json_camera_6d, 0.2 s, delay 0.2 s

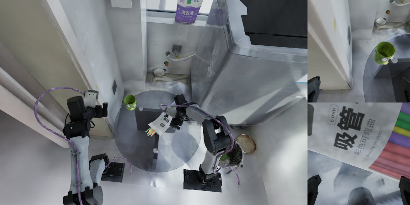R 142 121 1062, -19 39 90, 39 -81 43, 90. L -289 6 823, 8 -40 91, 99 10 -4, 90. Camera 1026, 3 -52 -86
{"right": {"position": [0.142, 0.121, 1.062], "rotation": [-0.901, -0.434, -0.006, 0.388, -0.813, 0.435], "gripper": 0.090}, "left": {"position": [-0.289, 0.006, 0.823], "rotation": [0.076, -0.909, -0.410, 0.994, 0.102, -0.040], "gripper": 0.090}}

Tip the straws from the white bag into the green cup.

{"right": {"position": [0.141, 0.122, 1.090], "rotation": [-0.906, -0.397, 0.147, 0.422, -0.813, 0.401], "gripper": 0.090}, "left": {"position": [-0.289, 0.006, 0.823], "rotation": [0.076, -0.909, -0.410, 0.994, 0.102, -0.040], "gripper": 0.090}}
